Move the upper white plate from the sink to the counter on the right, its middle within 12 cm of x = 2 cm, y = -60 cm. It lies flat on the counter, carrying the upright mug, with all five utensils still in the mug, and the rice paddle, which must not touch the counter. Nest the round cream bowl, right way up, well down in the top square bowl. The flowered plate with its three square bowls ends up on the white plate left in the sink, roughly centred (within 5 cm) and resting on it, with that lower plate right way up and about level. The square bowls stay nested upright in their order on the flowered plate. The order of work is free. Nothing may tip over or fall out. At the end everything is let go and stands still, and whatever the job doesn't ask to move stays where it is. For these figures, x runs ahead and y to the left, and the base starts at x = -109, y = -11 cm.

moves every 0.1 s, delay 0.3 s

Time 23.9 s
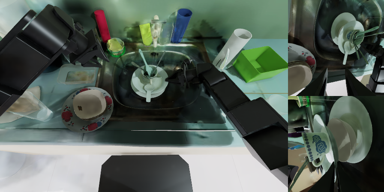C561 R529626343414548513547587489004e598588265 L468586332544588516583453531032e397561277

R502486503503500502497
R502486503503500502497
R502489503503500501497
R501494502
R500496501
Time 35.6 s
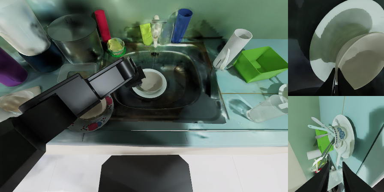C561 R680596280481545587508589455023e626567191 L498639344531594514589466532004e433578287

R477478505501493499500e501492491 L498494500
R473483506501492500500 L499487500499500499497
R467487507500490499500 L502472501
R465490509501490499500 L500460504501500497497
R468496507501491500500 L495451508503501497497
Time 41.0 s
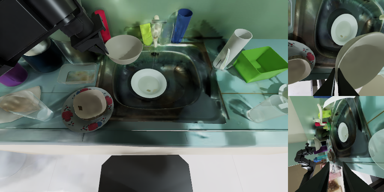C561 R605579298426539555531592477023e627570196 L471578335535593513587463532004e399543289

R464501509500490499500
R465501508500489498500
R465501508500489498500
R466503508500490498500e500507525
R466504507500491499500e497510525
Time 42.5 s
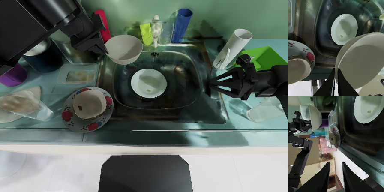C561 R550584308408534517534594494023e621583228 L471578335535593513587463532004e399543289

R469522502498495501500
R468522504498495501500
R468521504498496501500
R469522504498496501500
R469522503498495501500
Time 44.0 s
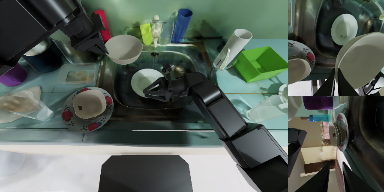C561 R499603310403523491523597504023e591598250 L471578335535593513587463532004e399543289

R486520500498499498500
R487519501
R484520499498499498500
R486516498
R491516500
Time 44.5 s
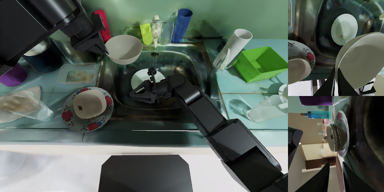C561 R488609311403521487521598504023e583600254 L471578335535593513587463532004e399543289

R494515500
R494514499
R494513499
R494513499
R494514499
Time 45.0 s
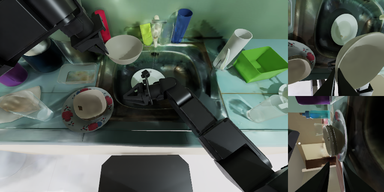C561 R483612310403521486521598504023e578601256 L471578335535593513587463532004e399543289

R495513499
R498511499
R500510500
R501509500
R501509500
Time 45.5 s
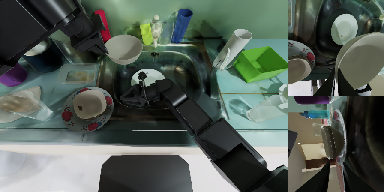C561 R480613309403521486520598504023e576601256 L471578335535593513587463532004e399543289

R501509500
R501509500
R501507500
R501504500
R500502500
R500502499
hold
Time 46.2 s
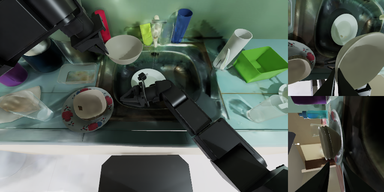C561 R480615310404522486522598503023e576601256 L471578335535593513587463532004e399543289

R494507499
R488512498
R482515496
R480514495
R482511496
R484508497
R486505498
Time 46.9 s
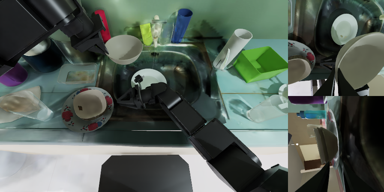C561 R474620309404522486522597504023e572602256 L471578335535593513587463532004e399543289

R486504498
R491502499500500499493
R496500499500500499493
hold
R500498501
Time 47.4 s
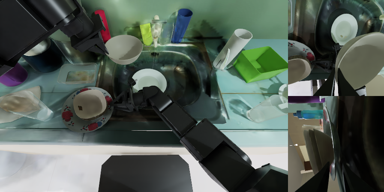C561 R467623307404523486523597503021e567603257 L471578335535593513587463532004e399543289

R500498501
R500498501
R500498501501500501484
R501499500501500501484
hold
hold
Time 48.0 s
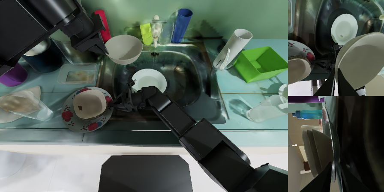C561 R467623307404523486523597503011e566603257 L471578335535593513587463532004e399543289

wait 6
R501495500
R502491500
R503485500
R504482501501500502498
R503478501502499503498
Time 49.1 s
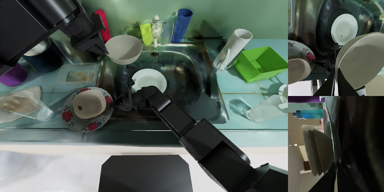C561 R467622307404523486523597503003e567603257 L471578335535593512587463532004e399543289

R503478501501500504498
R501483501501500503498
R500488501
R500492501
R500493500
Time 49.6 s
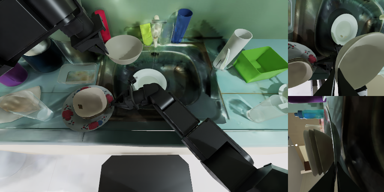C561 R469617307404523486523597502003e569602257 L471578335535593512587463532004e399543289

R500493501
R500493501
R500495501
R500497500
hold
hold
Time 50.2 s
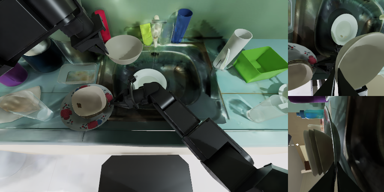C561 R469616307404522485522597503003e569602257 L471578335535593512587463532004e399543289

hold
hold
R506500503
R512500506
R522501511500502500498
R528501515501503499498
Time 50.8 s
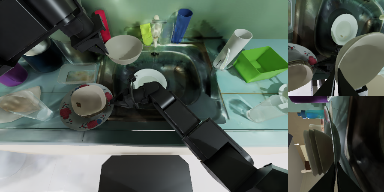C561 R469615307403521485521598503003e570602257 L471578335535593512587463532004e399543289

R532500518501503499498
R533498518501503499498
R533498520501503499498
R533497521
R533498522501503499498
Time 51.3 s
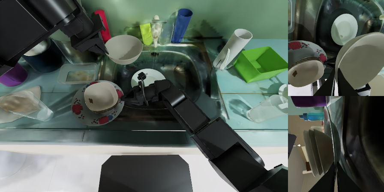C561 R481615312403521488521598501003e576601256 L471578335535593512587463532004e399543289

R534503524500504498498
R535507523500504498498
R534509525499504498498
R533510527499504498498
R532511528499504498498
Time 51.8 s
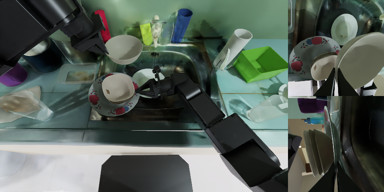C561 R498614321403521492521598503003e585598258 L471578335535593512587463532004e399543289

R532513529498504499498
R531515529498504498498
R530517531498504498498e509485521
R530517531498504498498e508483524
R531520531498504496498
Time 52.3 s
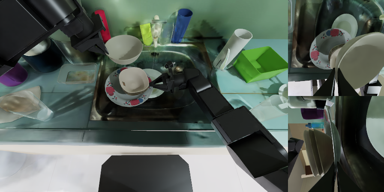C561 R511617332402522496521598502003e589594263 L471578335535593512587463532004e399543289

R528521528498504497498
R527522527497504498498
R525520528497504498498
R517517524497504498498
R511516518497503497498e493483524
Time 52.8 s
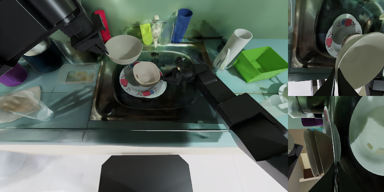C561 R525623344403523500523597503003e590588272 L471578335535593512587463532004e399543289

R506518509497502495498e496487518
R504521504497500492498
R504520501498500492498
R503519502498500492498
R499516502499499493498
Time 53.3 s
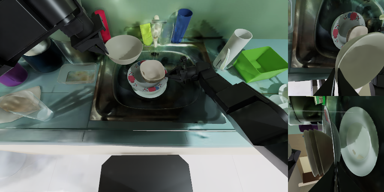C561 R530629351404527502527596501003e588582281 L471578335535593512587463532004e399543289

R498514503499500493498
R498510502498500493514
R501506500499500492513
R502505501500499492510
R506508498500498492500e507494503
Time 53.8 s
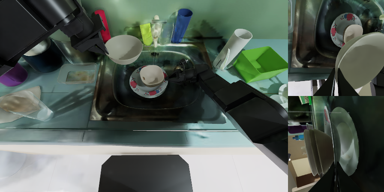C561 R531637351407537503537593498005e587581283 L471578335535593512587463532004e399543289

R508513497499499493500
R508509499499499492500
R507508502500500491500
R507506502501499491500
R507507501500499493500
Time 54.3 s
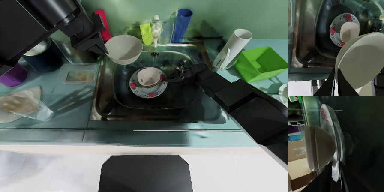C561 R530639351411546502546589498015e588580283 L471578335535593512587463532004e399543289

R508508501500500493500
R507507502500500494500
R506504500500499496500
R506504501499500497500
R506503501
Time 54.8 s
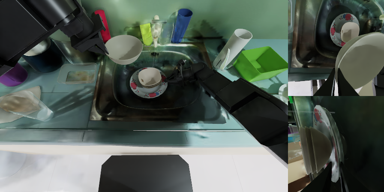C561 R531641351415553502553585499015e589579283 L471578335535593512587463532004e399543289

R506503501
R505503501
R505502501
R503502501
R503502501
R502503500
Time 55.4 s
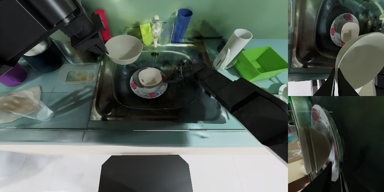C561 R532641351416554502554584499015e590579283 L471578335535593512587463532004e399543289

R501502499
R501502499
R501502499
R501502499
R500502499
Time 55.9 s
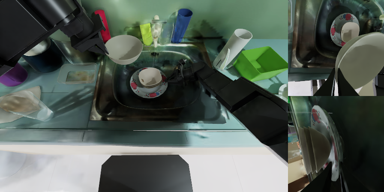C561 R532641352417555502555584498015e590578284 L471578335535593512587463532004e399543290

R500502499
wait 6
R503502500500500499500 L506507501
R505503500500500498500 L512513503
R510504500500500495500 L521523503
R513504500500500492500 L529531502
R516499500501499493500 L532535499497501499497
R513493501502499495500 L529533501
R511485501501499497500 L528532501
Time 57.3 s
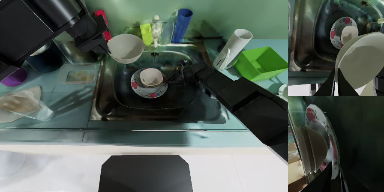C561 R536644351421561502561579496015e592578283 L476582337535593515587462532004e403546291

R508476500 L528533501
R505466497502498499500 L526532500
R502459496502499498500 L524529499498500499497
R498458494503497499500 L520525499
R495459492503497499500 L520525497
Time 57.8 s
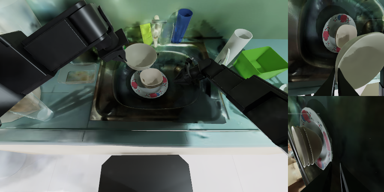C561 R543639351426567502567574496015e598575281 L486592340535592516587462532004e413555294

R495459491502498498500 L521524499
R496459492503498498500 L521524499
R495472496503498500500 L515518497
R495478497502498501500 L513519498
R497480497501499500500 L514521500
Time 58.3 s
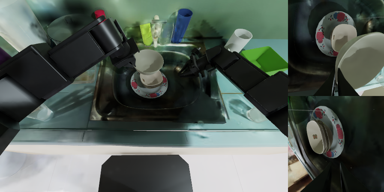C561 R546623348431572502572569496015e608571277 L494601341535592516587462531004e420562294

R498477499 L517524498
R498478500502499500500 L516521496
R497485501 L511517498
R496490501 L509516499
R497493501e504493503 L508516498
